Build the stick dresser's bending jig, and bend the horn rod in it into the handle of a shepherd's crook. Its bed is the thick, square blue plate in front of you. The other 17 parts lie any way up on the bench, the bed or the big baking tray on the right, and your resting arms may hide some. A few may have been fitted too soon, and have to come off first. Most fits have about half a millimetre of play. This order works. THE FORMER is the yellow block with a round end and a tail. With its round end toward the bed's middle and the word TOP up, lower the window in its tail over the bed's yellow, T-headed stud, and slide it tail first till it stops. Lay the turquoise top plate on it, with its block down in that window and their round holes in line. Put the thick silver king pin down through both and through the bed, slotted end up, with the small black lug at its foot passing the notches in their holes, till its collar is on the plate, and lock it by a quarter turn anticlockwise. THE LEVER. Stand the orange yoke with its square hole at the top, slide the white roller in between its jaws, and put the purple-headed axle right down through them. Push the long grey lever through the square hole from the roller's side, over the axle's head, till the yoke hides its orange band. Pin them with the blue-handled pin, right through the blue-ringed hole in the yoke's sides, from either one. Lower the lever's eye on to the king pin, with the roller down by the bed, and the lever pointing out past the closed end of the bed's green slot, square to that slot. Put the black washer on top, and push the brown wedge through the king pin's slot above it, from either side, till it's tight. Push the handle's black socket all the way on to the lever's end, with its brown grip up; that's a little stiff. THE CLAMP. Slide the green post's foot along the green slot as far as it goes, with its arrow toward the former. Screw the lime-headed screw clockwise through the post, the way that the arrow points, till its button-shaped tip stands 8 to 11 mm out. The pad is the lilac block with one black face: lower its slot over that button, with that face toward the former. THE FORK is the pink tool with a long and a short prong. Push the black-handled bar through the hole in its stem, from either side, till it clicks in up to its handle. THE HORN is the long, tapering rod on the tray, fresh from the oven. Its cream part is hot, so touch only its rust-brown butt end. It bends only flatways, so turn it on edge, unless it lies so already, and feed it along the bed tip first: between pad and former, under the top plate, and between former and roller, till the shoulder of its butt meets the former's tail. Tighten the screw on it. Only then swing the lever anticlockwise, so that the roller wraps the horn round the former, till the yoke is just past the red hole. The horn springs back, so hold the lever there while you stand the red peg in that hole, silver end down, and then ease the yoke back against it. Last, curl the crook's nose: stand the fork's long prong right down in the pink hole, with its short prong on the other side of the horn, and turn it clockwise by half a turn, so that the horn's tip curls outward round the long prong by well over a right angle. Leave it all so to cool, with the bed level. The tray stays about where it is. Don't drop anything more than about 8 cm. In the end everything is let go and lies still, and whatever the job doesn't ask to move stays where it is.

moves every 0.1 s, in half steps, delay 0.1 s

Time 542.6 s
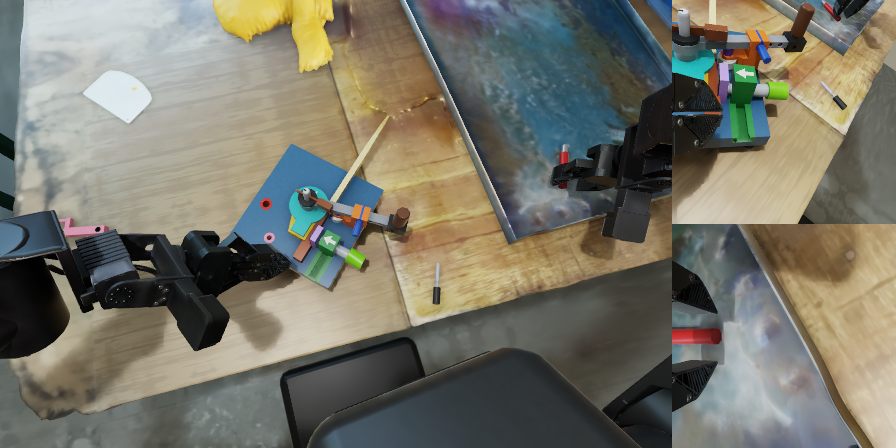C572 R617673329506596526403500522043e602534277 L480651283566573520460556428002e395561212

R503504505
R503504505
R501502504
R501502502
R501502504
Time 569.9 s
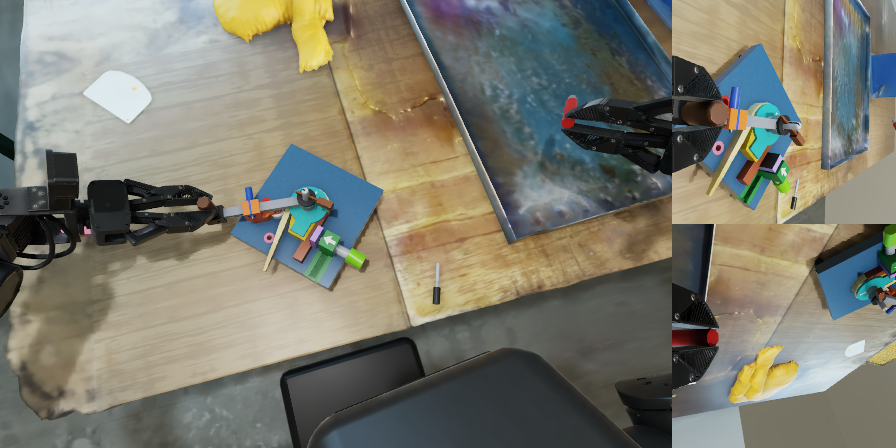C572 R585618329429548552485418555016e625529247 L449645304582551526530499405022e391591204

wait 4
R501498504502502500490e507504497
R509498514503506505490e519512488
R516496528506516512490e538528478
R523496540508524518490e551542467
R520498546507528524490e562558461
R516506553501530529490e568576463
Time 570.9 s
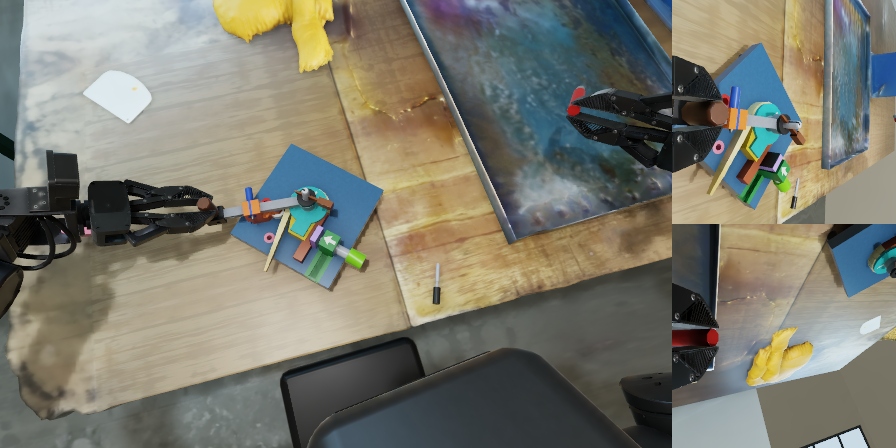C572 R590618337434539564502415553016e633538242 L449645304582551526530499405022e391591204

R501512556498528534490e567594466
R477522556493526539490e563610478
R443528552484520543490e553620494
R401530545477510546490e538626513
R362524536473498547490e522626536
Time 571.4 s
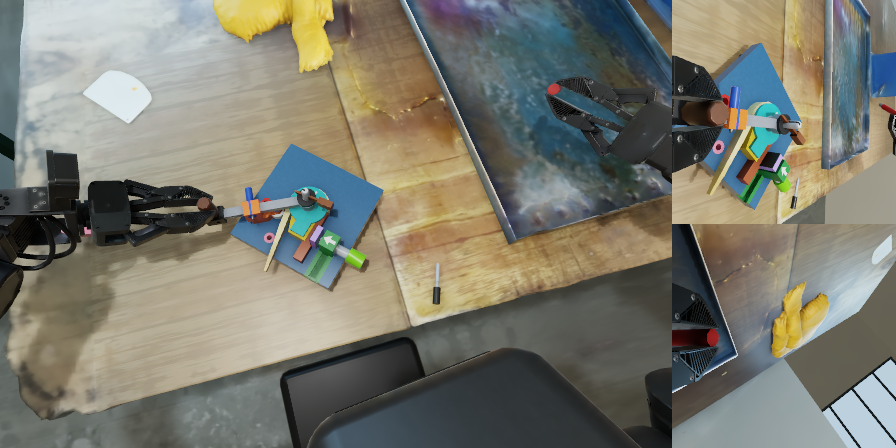C572 R582626350439527574540430559016e645563240 L449645304582551526530499405022e391591204

R322516516469484544490e505620557
R294502495469474538490e488604571
R275484468468464532490e473586582
R275470441469456526490e461566589
R289462418473454518490e455546588
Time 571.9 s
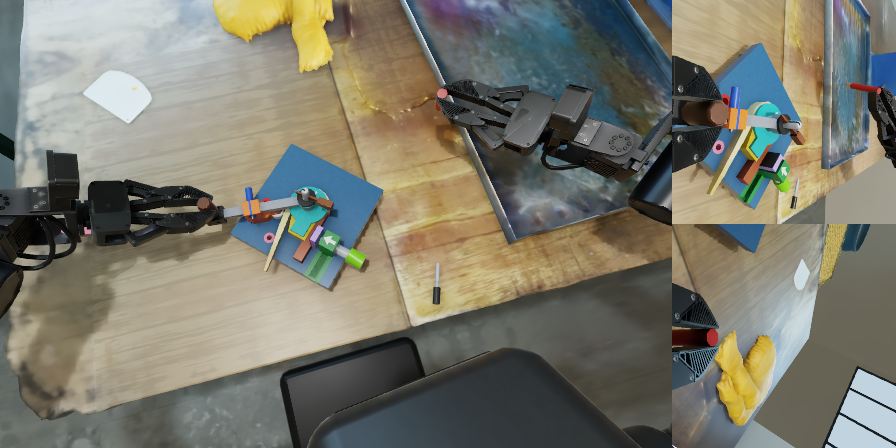C572 R533629346416526548539467586016e643586255 L449645304582551526530499405022e391591204

R313462403477454509490e450526583
R343462398483456504490e452510575
R382466407487462501490e457502560
R419476426490470498490e467498544
R453486454494482499490e480496526
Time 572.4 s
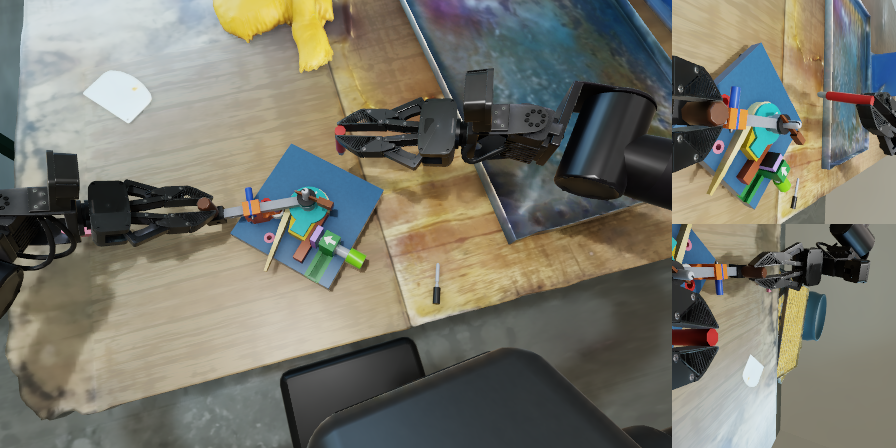C572 R498623323405528512508484598016e634592271 L449645304582551525530499405022e391591204

R480492481498494500490e491498510
R495498495
hold
hold
hold
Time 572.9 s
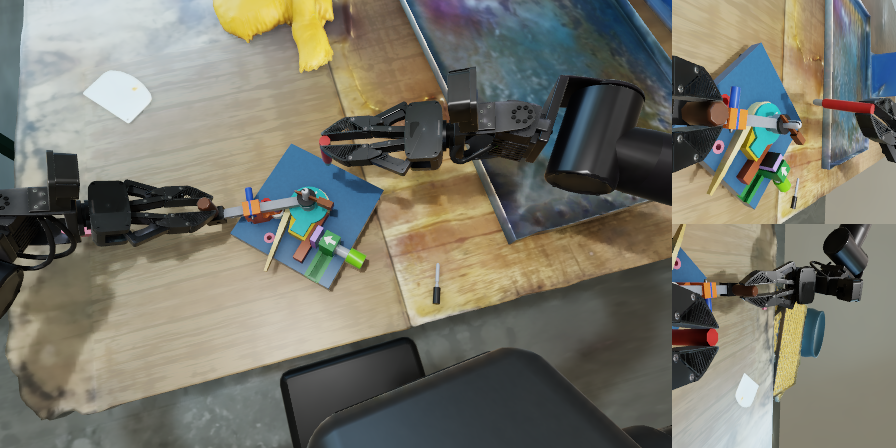C572 R495622321405529509505484599016e631592275 L449645304582551525530499405022e391591204

R496500499500498500490e495502505
R487506503498492501490e486506515
R475516509493488503490e470512530
R462524512491482502490e453516542
R453528509490478500490e439520551
R446532512490474500490e426520555
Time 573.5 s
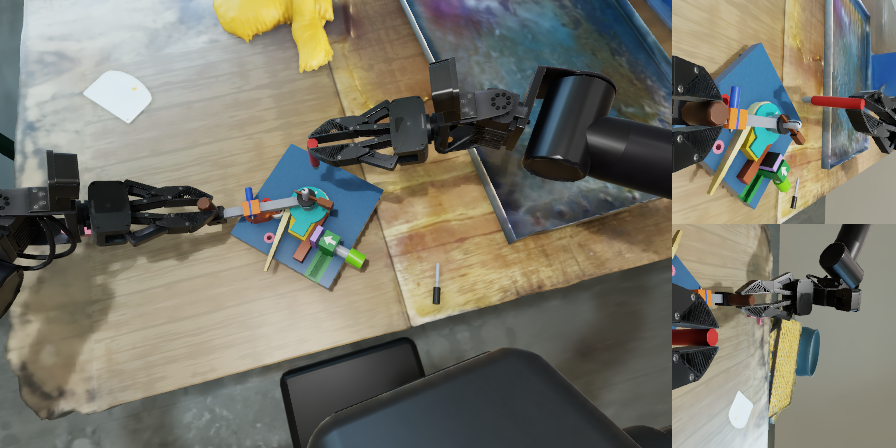C572 R488626321404528495492490599016e622594282 L449645304582551525530499405022e391591204

R441532507489472502490e415520556
R440536502490470500490e408518552
R441534497492468498490e403516547
R444530493495470497490e403514539
R449526490497472497490e407510530
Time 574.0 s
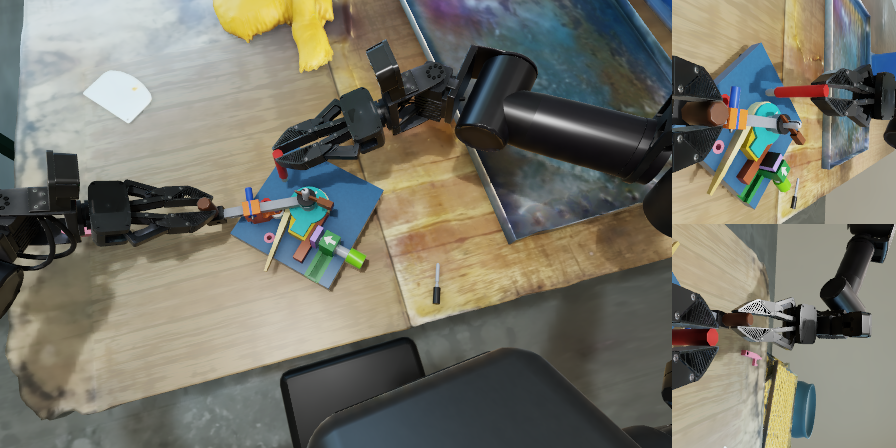C572 R474634320410526466464499593016e601599293 L449645304582551525530499405022e391591204

R456522488499476498490e414506523
R465520490501480496490e429504514
R476514490501484496490e444504510
R484508496500490498490e466502504
R494504501e485500503
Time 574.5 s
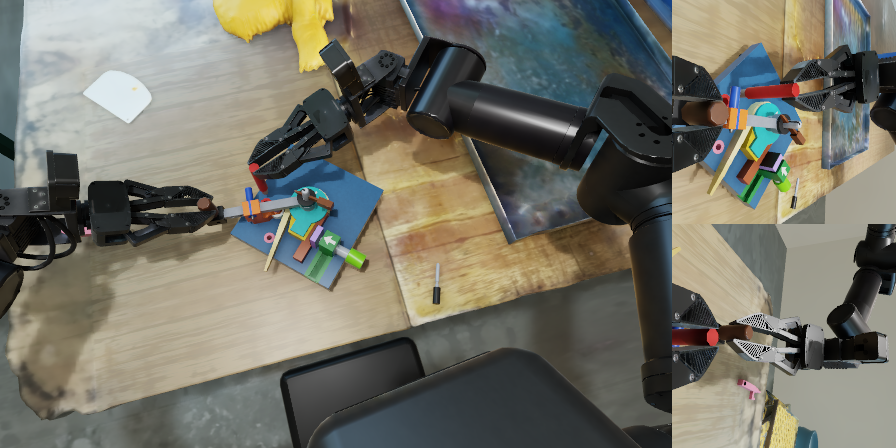C572 R466638316418527450449500586016e586600297 L449645304582551525530499405022e391591204

hold
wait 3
R501504496
R500506492
R500506492
R502508492
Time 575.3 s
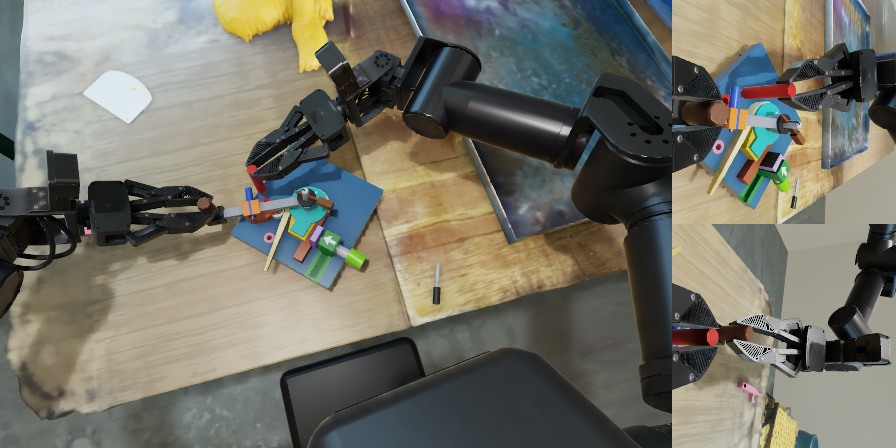C572 R465638316418527450448500586016e584600297 L449645304582551525530499405022e391591204

R502508490
R502510490
R502508490
R502508492
R502508492
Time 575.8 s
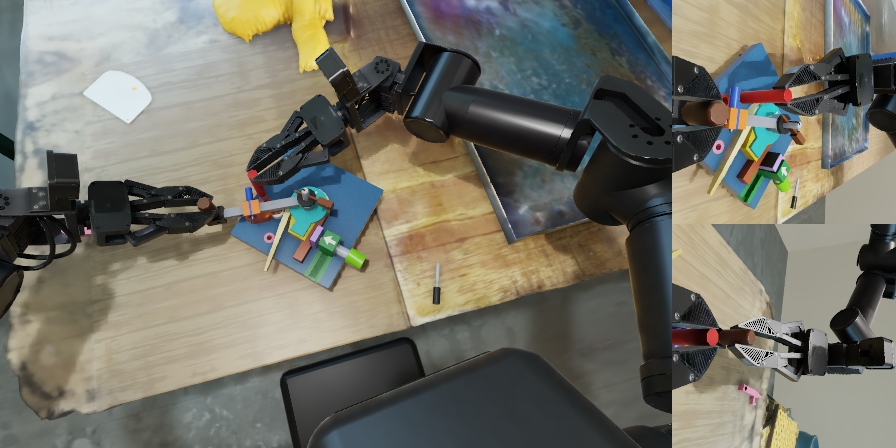C572 R466639314418527450448500586016e585601297 L449645304582551525530499405022e391591204

R502508492
R501506494
R501506496
R500508498
R500510498
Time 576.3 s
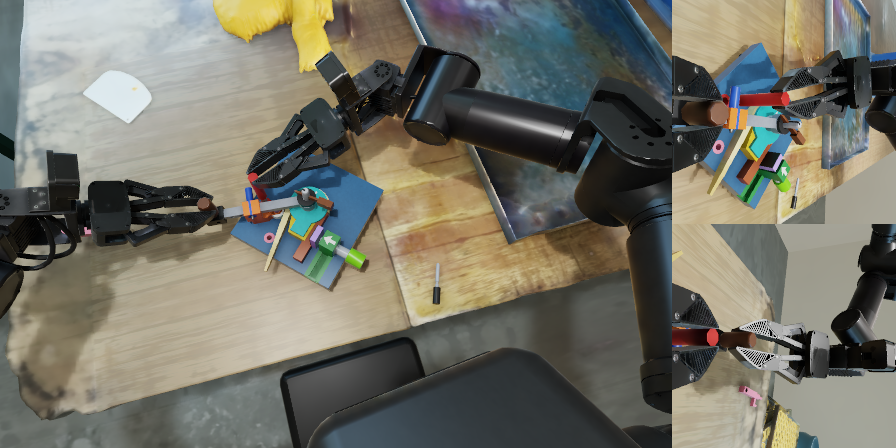C572 R466640313418527450448500586016e586601297 L449645304582551525530499405022e391591204

R500510498
R502508499
R502508500
R500508500
R500510498
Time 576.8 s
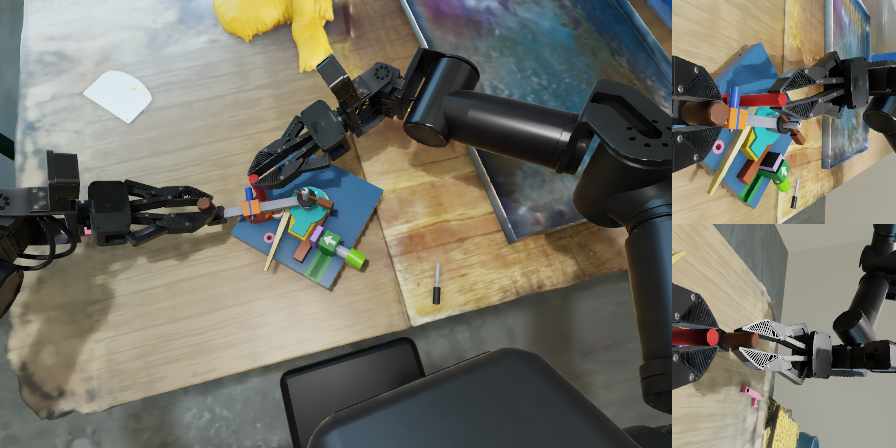C572 R466641314418527450448500586016e585602297 L449645304582551525530499405022e391591204

R500510498
R502510500
R500506500
R500504498
R500504498
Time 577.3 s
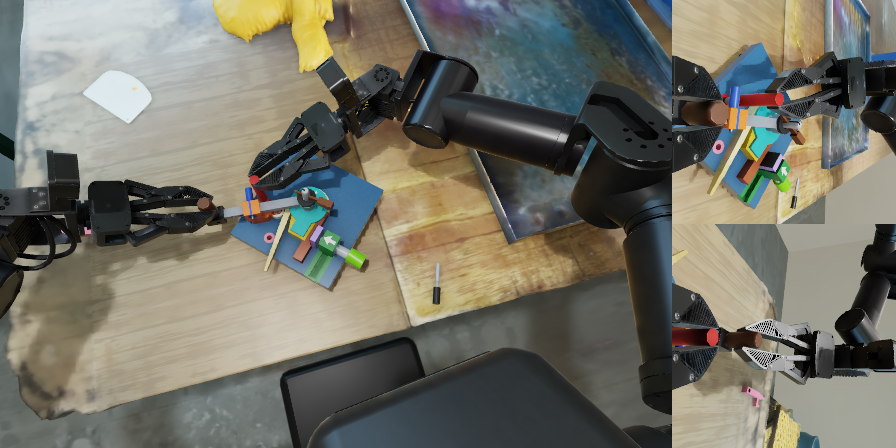C572 R466642313418527450448500586016e585602297 L449645304582551525530499405022e391591204

R500504498
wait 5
R500500500
R500502500
R502504500
R500504500
R500504500
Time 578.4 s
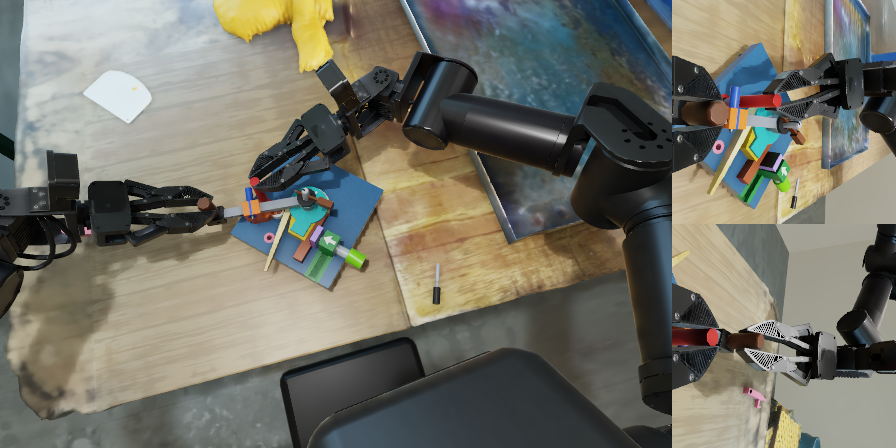C572 R466643313418528450448501586016e585603297 L449645304582551525530499405022e391591204

R500504502
R501504502
R501504502
R500506502
R500506502
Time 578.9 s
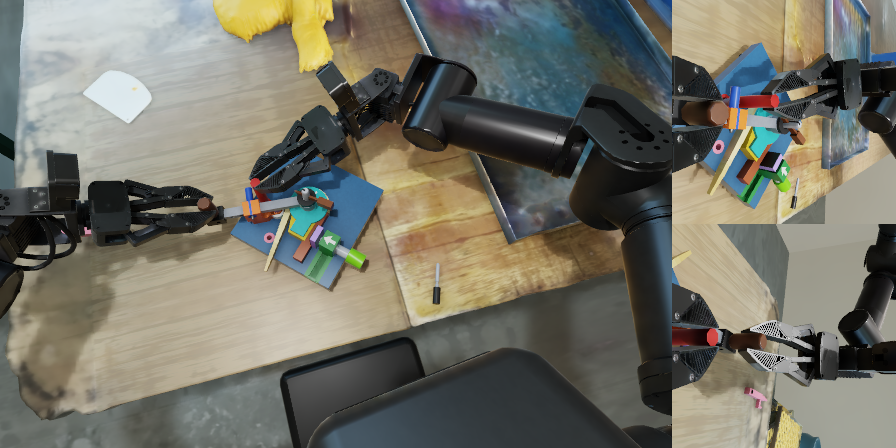C572 R466644313418528450448500586016e585603296 L449645304582551525530499405022e391591204

R500506500
R502504500
R500504500
R500506500
R500506500
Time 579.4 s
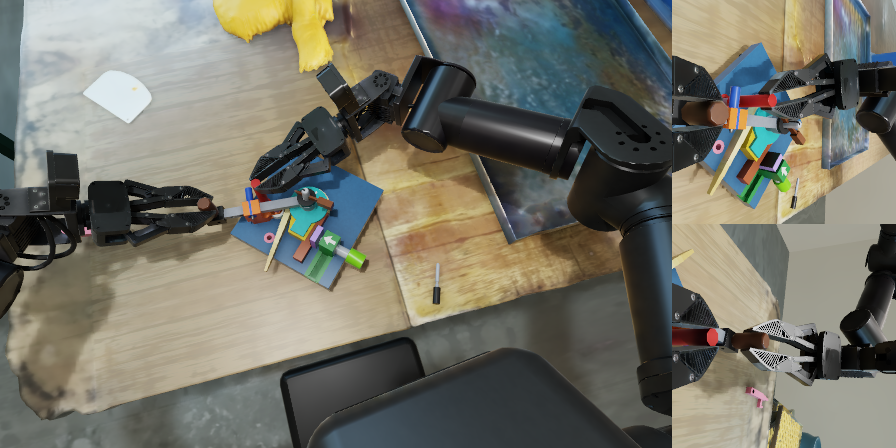C572 R466645313418528450448500586016e584604296 L449645304582551525530499405022e391591204

R500506500
R500506500
R500506500
R500504500
R500504500
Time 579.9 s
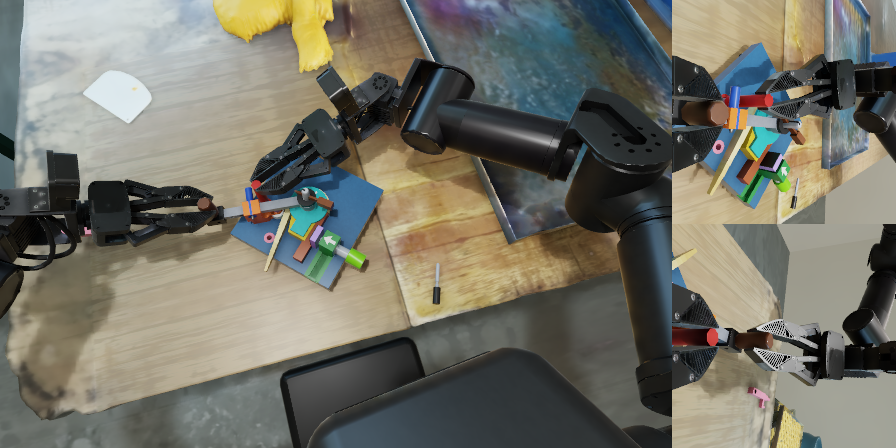C572 R466646313418528450448500586016e584605296 L449645304582551525530499405022e391591204

R500506500
R502506500
R502506500
R500506500
R500506500
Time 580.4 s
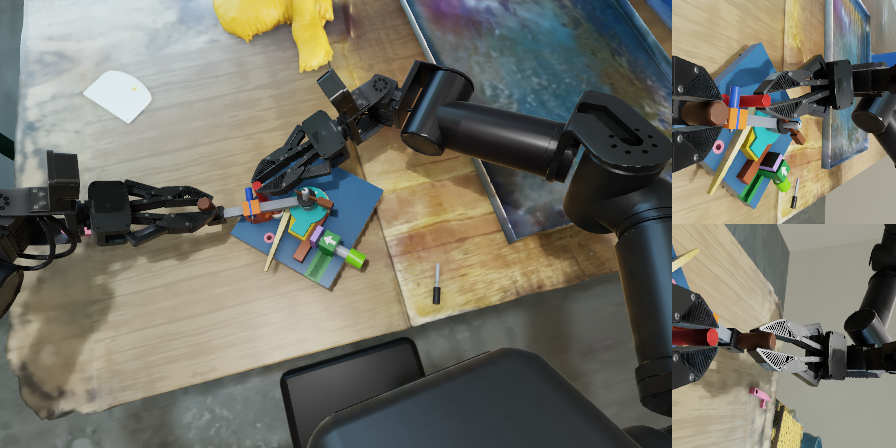C572 R466648313418528450448500586016e584605296 L449645304582551525530499405022e391591204

R500504500
R500504500
R500506500
R500506500
R500508500
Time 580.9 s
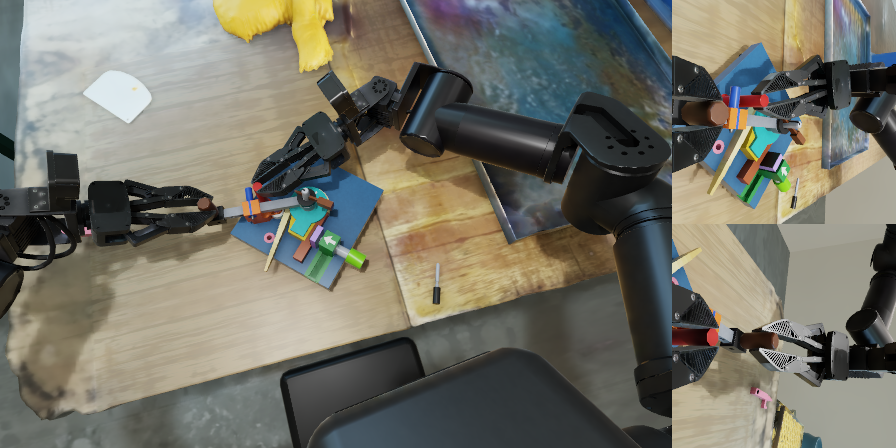C572 R466648313418527450448500586016e583606296 L449645304582551525530499405022e391591204

R500500500
hold
hold
hold
hold
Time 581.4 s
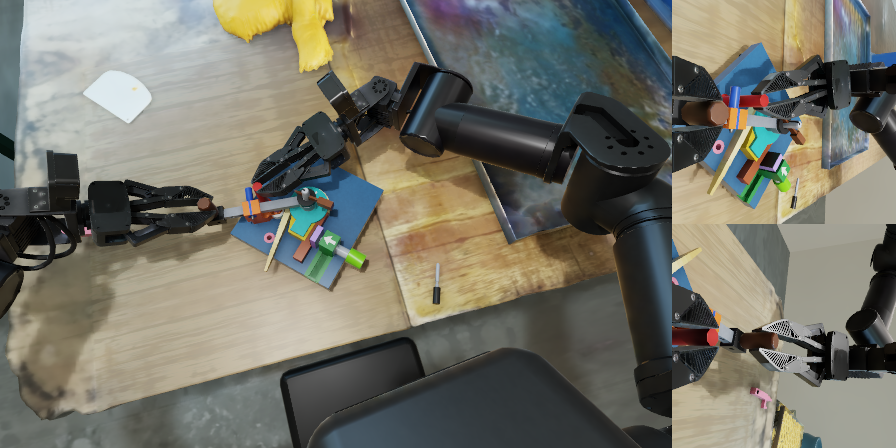C572 R466648313418528450448500586016e583606296 L449645304582551525530499405022e391591204

R500500500500500500516
R500500500500500500516
R500500500500500500514
R500500500500500500506
hold
hold
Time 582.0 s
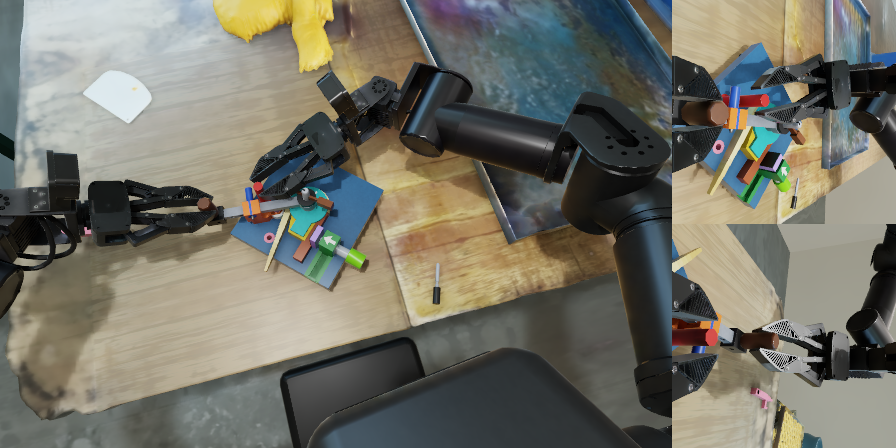C572 R466648313418528450448500586030e583605296 L449645304582551525530499405022e391591204

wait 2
R500492500
R500484500
R500470502
R499460504
R499452504
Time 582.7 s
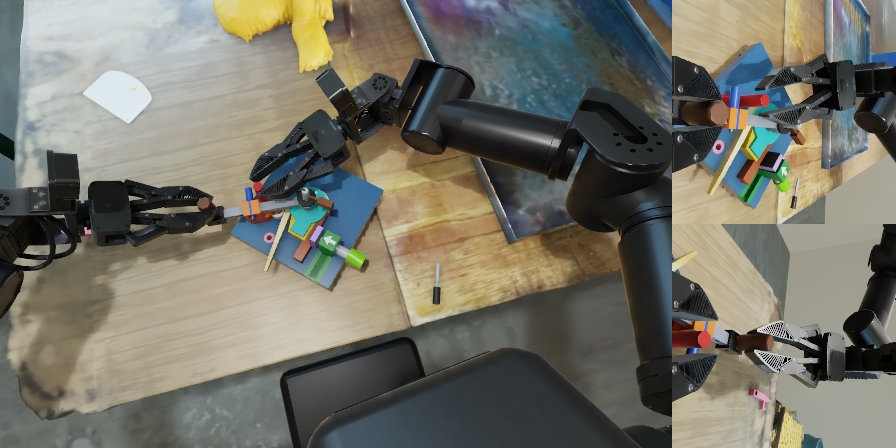C572 R466644313418528450448501585031e585603296 L449645304582551525530499405022e391591204

R499452504
R500468502
R500486502
R500496502
R500496502
